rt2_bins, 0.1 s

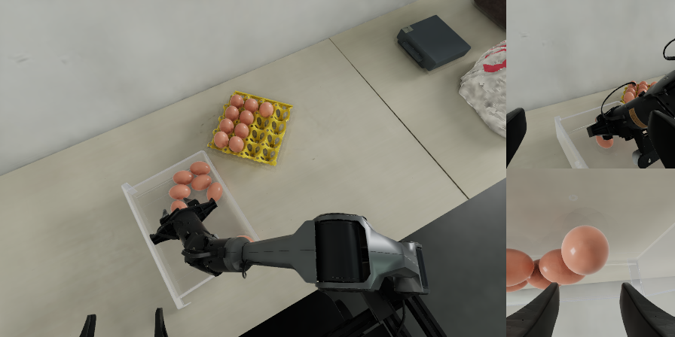R 365 85 75, 74 17 -65, -12 99 12, 48. L 167 205 247, 92 -39 -2, -39 -91 -11, 99. Camera 117 -13 755, 35 -17 -92, -46 -89 -1

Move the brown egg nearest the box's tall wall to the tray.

0 127 127 121 128 128 128 133 128 128 128 128 128 128 0
